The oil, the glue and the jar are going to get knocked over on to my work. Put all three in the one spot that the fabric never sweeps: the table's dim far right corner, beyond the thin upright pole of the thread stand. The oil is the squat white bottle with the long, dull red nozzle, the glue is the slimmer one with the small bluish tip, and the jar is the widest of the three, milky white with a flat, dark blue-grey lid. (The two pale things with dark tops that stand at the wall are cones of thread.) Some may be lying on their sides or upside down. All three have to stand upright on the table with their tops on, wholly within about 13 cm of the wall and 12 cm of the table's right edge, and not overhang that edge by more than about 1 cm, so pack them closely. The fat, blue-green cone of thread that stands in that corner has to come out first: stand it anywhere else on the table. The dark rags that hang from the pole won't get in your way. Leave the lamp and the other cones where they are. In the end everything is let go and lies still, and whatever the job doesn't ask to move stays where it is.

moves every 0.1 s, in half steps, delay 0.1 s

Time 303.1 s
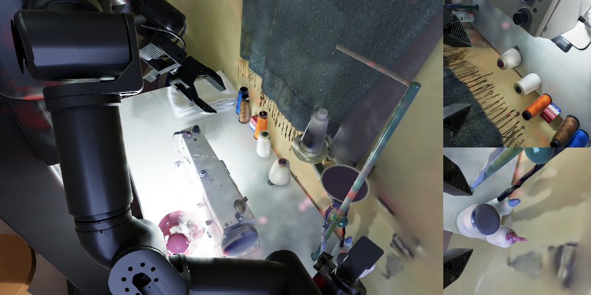C549 R579696316547576545566505425071e471609293 L502649423568573500534469589077e430604494

hold
hold
hold
hold
hold
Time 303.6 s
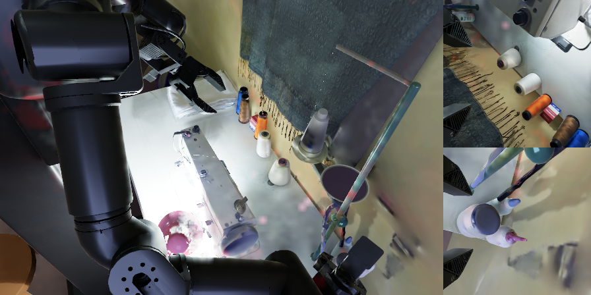C549 R578697316546576545566505425071e471609293 L502649423568573500534469589077e430604494

hold
hold
hold
hold
hold
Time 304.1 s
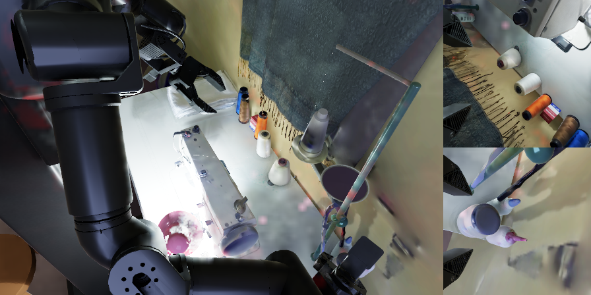C549 R578697316546576545566505425071e471609293 L502649423568573500534469589077e430604494

done
